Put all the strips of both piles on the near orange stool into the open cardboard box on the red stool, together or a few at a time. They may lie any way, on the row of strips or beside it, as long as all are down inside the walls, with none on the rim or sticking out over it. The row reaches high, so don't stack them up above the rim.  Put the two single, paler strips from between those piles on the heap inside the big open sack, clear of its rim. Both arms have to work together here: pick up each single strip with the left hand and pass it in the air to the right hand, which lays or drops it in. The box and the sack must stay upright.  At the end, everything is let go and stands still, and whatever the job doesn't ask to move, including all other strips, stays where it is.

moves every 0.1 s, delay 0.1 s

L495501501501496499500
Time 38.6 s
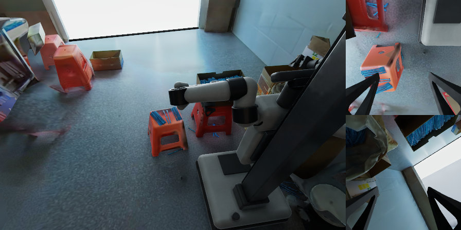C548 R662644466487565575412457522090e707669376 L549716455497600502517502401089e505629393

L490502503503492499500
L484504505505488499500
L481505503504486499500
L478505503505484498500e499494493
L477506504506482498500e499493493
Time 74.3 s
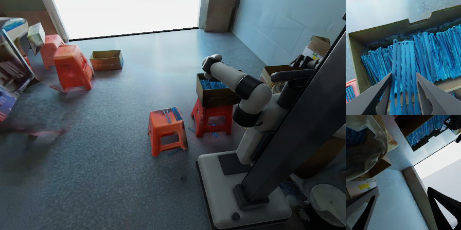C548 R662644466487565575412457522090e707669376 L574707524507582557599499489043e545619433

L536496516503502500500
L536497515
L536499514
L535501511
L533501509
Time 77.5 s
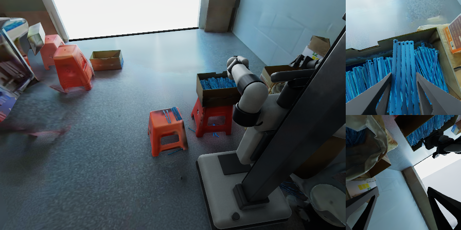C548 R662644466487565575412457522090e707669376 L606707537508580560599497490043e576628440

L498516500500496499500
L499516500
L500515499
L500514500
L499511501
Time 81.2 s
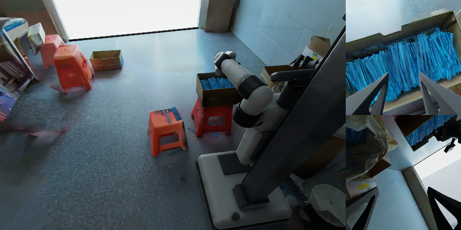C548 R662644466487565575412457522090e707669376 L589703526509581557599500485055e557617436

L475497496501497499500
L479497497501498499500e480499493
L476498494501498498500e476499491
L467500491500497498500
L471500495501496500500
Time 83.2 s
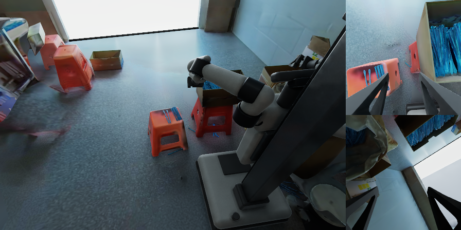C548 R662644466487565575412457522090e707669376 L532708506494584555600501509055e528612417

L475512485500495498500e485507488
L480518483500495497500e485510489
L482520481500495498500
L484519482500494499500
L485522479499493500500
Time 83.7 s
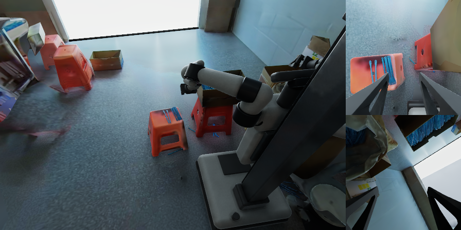C548 R662644466487565575412457522090e707669376 L520715497491585553598499518055e522615412

L486525478499492500500
L492516486500495499500
L492517488500496499506
L490522486500494500506
L489525483499493500500
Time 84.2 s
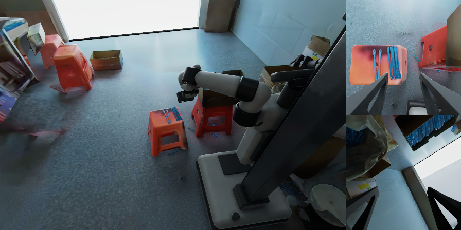C548 R662644466487565575412457522090e707669376 L515725489486586550596499527058e519619411

L489525486499494500500
L489520494501496500500
L489517496501496500500e495515500
L494510499e496510499
L496508503
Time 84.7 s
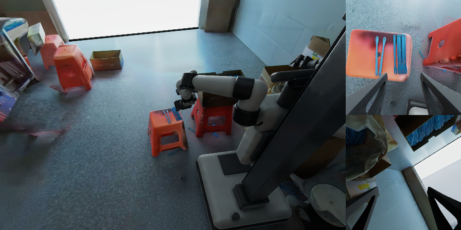C548 R662644466487565575412457522090e707669376 L511738481483587546594499535060e517626411

L494507505501499501500
L494507507
L500506507
L502502508
L501501509
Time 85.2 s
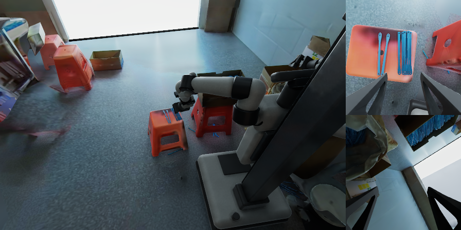C548 R662644466487565575412457522090e707669376 L507742480481588544593501537060e517629412

L500501510
L501503510
L502503510
L503502511
L503500510503500499500
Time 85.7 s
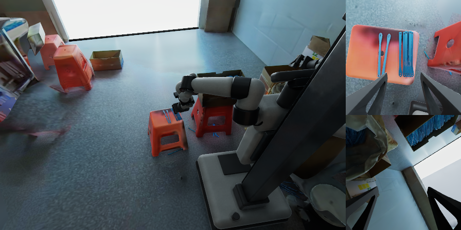C548 R662644466487565575412457522090e707669376 L506744481480588544592502538060e517631413

L503499509503501498500
L503498508
L503498508
L503498507
L503498507
L502498506
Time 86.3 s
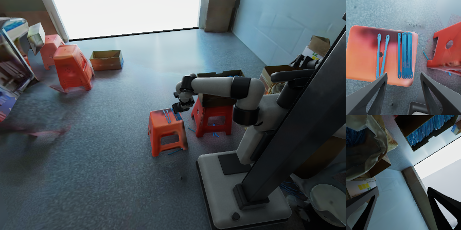C548 R662644466487565575412457522090e707669376 L507744482481587545593501538060e518632414

L501499504
L502499502
L501500501
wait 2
L499507503
L498514507
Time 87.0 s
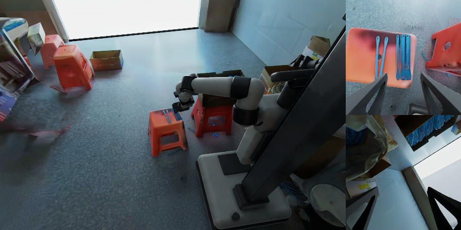C548 R662644466487565575412457522090e707669376 L507744484481587546593500537060e518633414

L497523509
L497528510
L498528509
L499527507
L500522505
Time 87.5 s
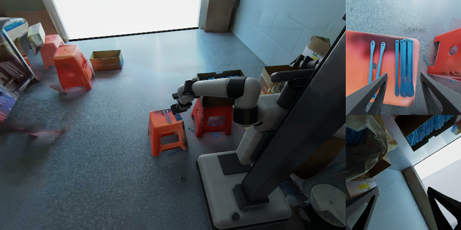C548 R662644466487565575412457522090e707669376 L504754490481586548593500538060e521642420

L500517503
L500512502
L500510501e501511501
L500509500e500510500
L497510498
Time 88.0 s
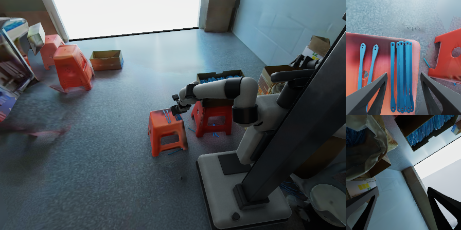C548 R662644466487565575412457522090e707669376 L504760494482586549593499537060e524649422

L495508497
L499506499
L503504500499501500495
L501503498498501500495
L499502497498500500495
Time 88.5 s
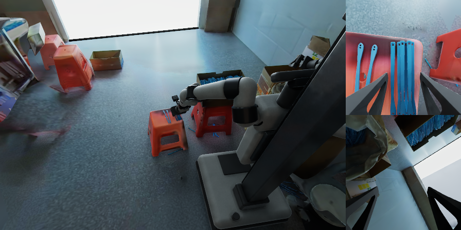C548 R662644466487565575412457522090e707669376 L503763494481586548593500537057e525652423

L499501498499500500495
L500501498499500500495
L500501498499500500495
L500501498499500500495
L500500499500500500495
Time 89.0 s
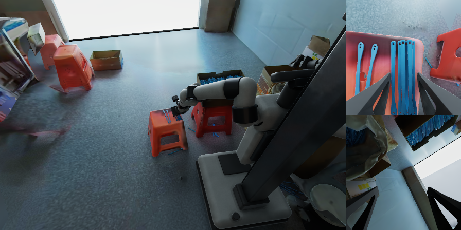C548 R662644466487565575412457522090e707669376 L503763494481586547593500537047e525652423

L500500499500500500495
L500500499500500500495
L499500499500500500495
L499500500500500500495
L500500500500500500495
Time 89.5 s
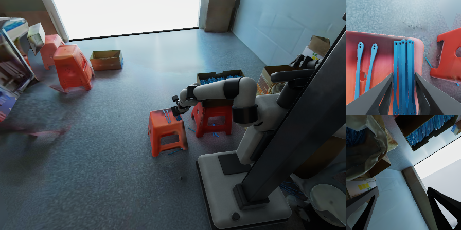C548 R662644466487565575412457522090e707669376 L503763494481586547593500537038e525652423

L501500500500500500495
L500500500500500500495
L499500500500500500495
L499500500500500500495
L501500500500500500508
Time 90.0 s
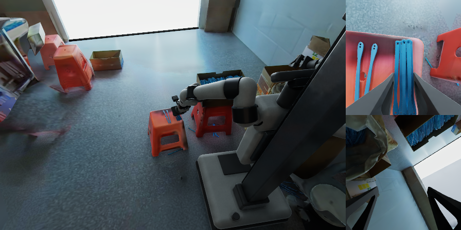C548 R662644466487565575412457522090e707669376 L503763494481586547593500537034e525652423

hold
L499495500
L499490500
L501484500
L496480500
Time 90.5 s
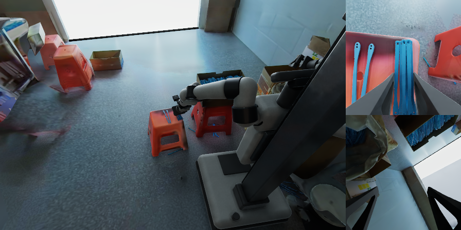C548 R662644466487565575412457522090e707669376 L505761494483586547594499535034e525651423

L494481499
L494484497
L496492496
L495497497
L496500496
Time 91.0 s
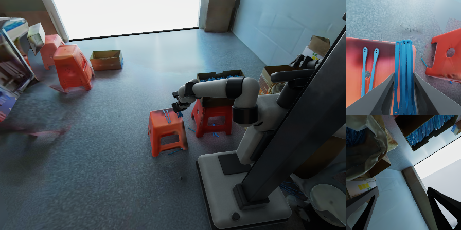C548 R662644466487565575412457522090e707669376 L505755495484586548594498535034e523645421

L496500496
L496500496
L496500496
L498499498
hold
hold
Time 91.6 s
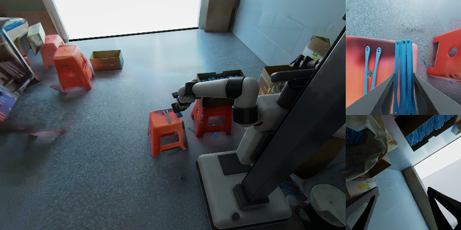C548 R662644466487565575412457522090e707669376 L504755494482586547593499536034e522645421

hold
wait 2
L504490502500501500500
L508481504500503500500
L511470509501504500500
L510465510501504500500
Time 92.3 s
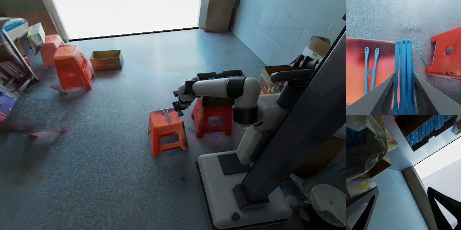C548 R662644466487565575412457522090e707669376 L507750494484587547594500533034e522641420

L513460511501505500500
L515456512501505501500
L517453513501505501500
L518452513501506500500
L517454513501506500500
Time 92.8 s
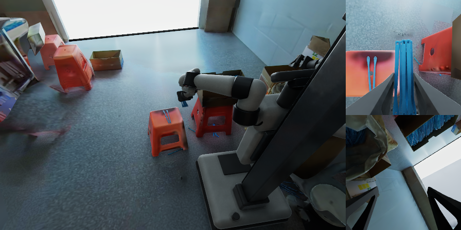C548 R662644466487565575412457522090e707669376 L515730499488587548597500525034e522627418

L517455513501506500500
L522461516501505500500
L526466519501505500500
L530475521502504499500
L535481523502504499500
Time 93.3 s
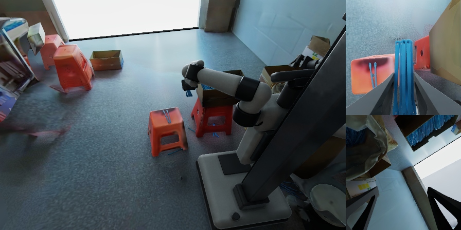C548 R662644466487565575412457522090e707669376 L524711505492587549599500517034e524617417

L526489517501503499500
L525493519
L525495522502501499500
L528494522502502499500
L532496522
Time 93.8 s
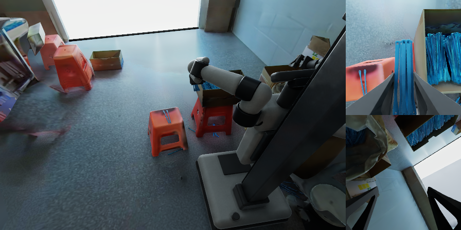C548 R662644466487565575412457522090e707669376 L538707514496586551599498512034e530617423

L530497522501502500500
L529497521502502500500
L525499517
L521498516502501499500
L517498513
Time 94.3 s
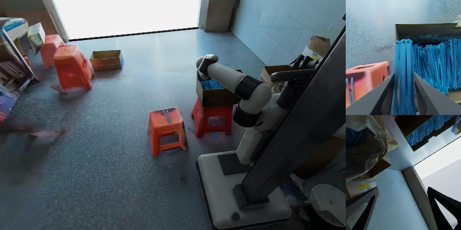C548 R662644466487565575412457522090e707669376 L551706523498585552599496510034e540619430

L514498512
L512499510
L512500508
L509500506
L507500506500501499500
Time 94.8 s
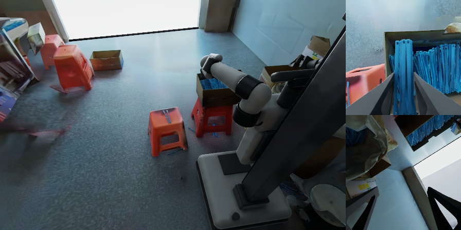C548 R662644466487565575412457522090e707669376 L557705527498585553600496509034e545620433

L506501505
L507500506
L510500506
L509500506
L506500504
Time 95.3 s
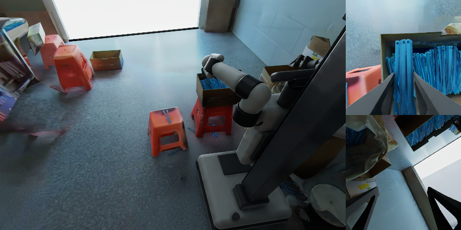C548 R662644466487565575412457522090e707669376 L559705529498585553600496509034e547621434

L504500503
L503500503
L503500503
L503500503
L503500503
L502500501
hold
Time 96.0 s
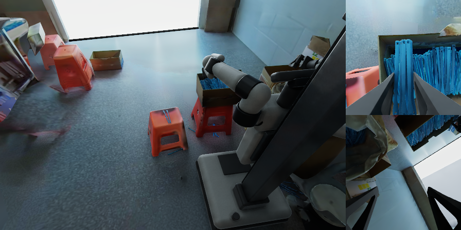C548 R662644466487565575412457522090e707669376 L559705530499585553600496509034e548621435

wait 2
L501504501501499501500
L502509502
L503514502500499503500
L501517502500498503500
L502517502
L503516501500499501500
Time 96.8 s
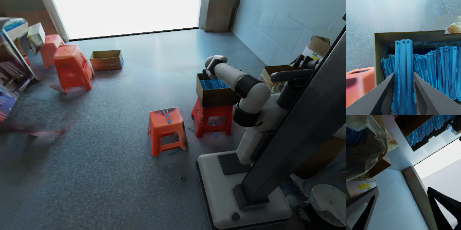C548 R662644466487565575412457522090e707669376 L560710530496585553599499510034e551624436

L499516500
L499515500
L499512500
L498510501
L499505502501500501514
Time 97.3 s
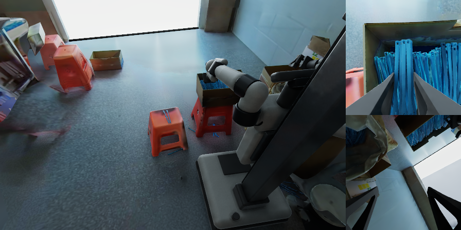C548 R662644466487565575412457522090e707669376 L561717530495585552599499511034e553628438

L499502501501500501512
L500500501501500500506
hold
hold
hold
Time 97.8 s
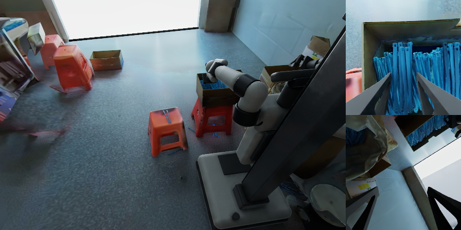C548 R662644466487565575412457522090e707669376 L561718531494585552599500511045e553629438

L499495500
L499488500
L502480498500503500500
L499474497500505500500
L498471494500508500500
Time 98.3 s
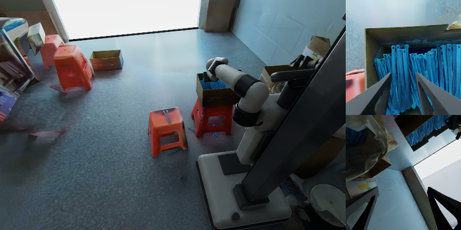C548 R662644466487565575412457522090e707669376 L562713531496584553600500509045e552626437

L499471491500510500500e481480488
L499475492499509500500e481484489
L498479494499507500500
L499488495500505500500
L502494497
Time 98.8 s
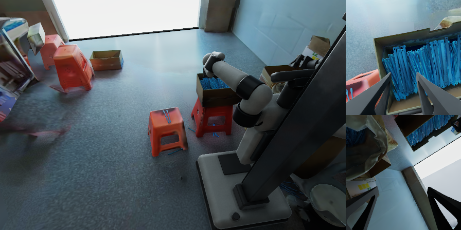C548 R662644466487565575412457522090e707669376 L561701528502584553600500495045e546617433

L501500498
hold
hold
hold
hold
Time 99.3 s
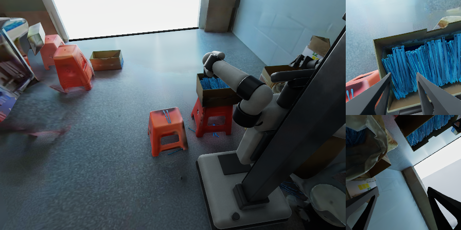C548 R662644466487565575412457522090e707669376 L562701527503584554600500494045e546616432

hold
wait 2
L490502494499499500500
L480504488499498500500
L469504485500496500500
L467502486501495500500
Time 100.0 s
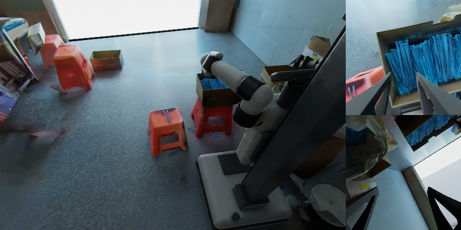C548 R662644466487565575412457522090e707669376 L557703523503585552600500495045e543616430

L478500491501496499500
L479500490500497499500
L475501487500497499500
L469503485500496500500e480500486
L466504485501495500500e479501485
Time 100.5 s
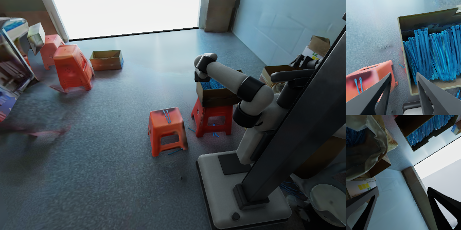C548 R662644466487565575412457522090e707669376 L544705516500586551600500500045e535614424

L467506484501495500500
L469508483500495501500
L470511483500496500500
L473513483500496500500
L474514482500496500500
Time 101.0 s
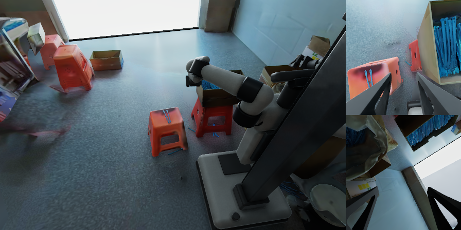C548 R662644466487565575412457522090e707669376 L529708507496586552600500507045e527614418

L477517483500497500495
L478520483500497500495
L479521482499497499500
L481523482500497499495
L481524483501497500495
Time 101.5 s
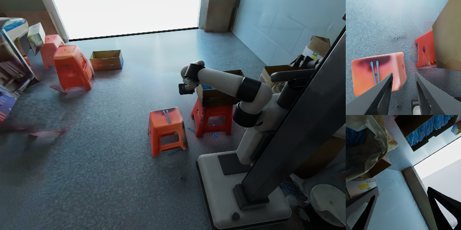C548 R662644466487565575412457522090e707669376 L517717498494586551599500512039e523616414

L482526481499497500500
L482527481499497500495
L481525483500497500495
L479525482500497500500
L476525482500496501495
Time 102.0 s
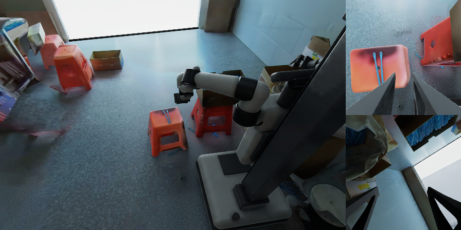C548 R662644466487565575412457522090e707669376 L509730489493586550599499516030e519622412

L476525482500496501495
L479525483500497500495e491517495
L478526484500497500495e492519496
L477527486500496500495
L483520491
